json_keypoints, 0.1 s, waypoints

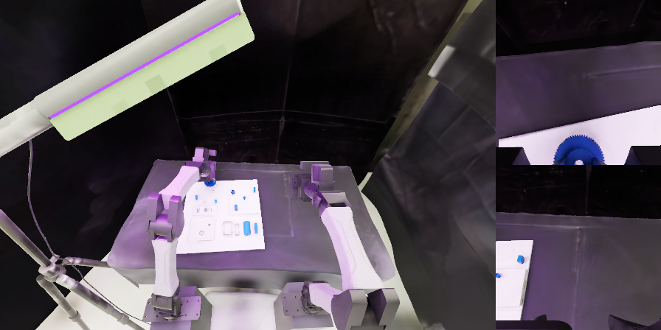R 335 -255 224, 75 -1 -66, -2 -100 -1, 74. L 530 161 81, 61 -10 -79, -16 -99 0, 31. Camera -102 -9 882, 67 -3 -74, -3 -100 1
{"right": {"points": [244.5, -253.5, 303.6, 335.5, -207.7, 224.8, 333.8, -301.3, 224.0]}, "left": {"points": [457.3, 173.4, 175.8, 526.1, 136.0, 81.5, 534.5, 185.9, 81.4]}}

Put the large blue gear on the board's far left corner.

{"right": {"points": [244.5, -253.5, 303.4, 335.4, -207.7, 224.4, 333.6, -301.3, 223.7]}, "left": {"points": [449.5, 204.5, 160.3, 522.7, 174.6, 67.4, 527.4, 218.1, 67.4]}}
